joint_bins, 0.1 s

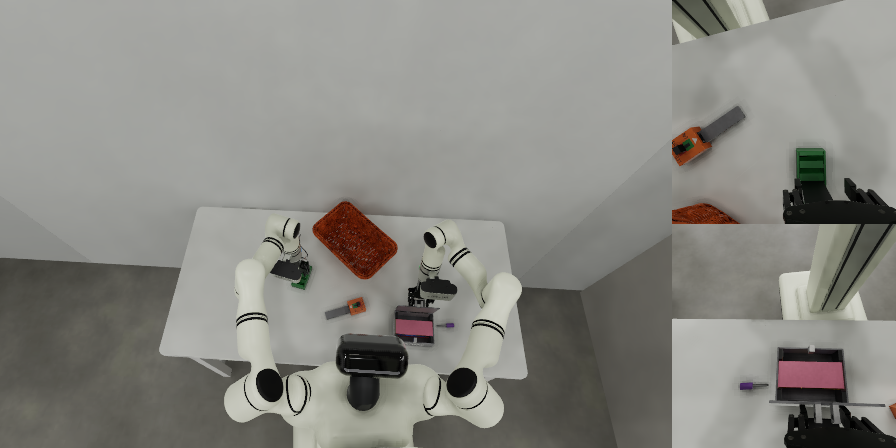R joints 67 82 -129 -60 88 99 -143, 312 -208 149, -28 2 -96, 7 100 0, 42. L joints -75 -89 148 32 -99 -73 -183, 436 203 119, 0 0 -100, 28 96 0, 53. Camera -90 48 1405, 48 1 -87, 0 -100 -1

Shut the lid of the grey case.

132 134 126 144 130 133 121 173 128 128 128 128 128 128 128 225
